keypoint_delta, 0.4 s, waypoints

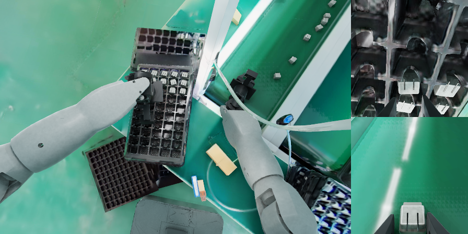R 304 933 378, 44 40 80, 88 1 -48, 29. L -97 783 248, -1 98 19, -100 0 -3, 23. Camera 918, -1 98 21, 100 1 0

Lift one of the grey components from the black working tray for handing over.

R500500500496500502504500498 L500522499504500499495500499
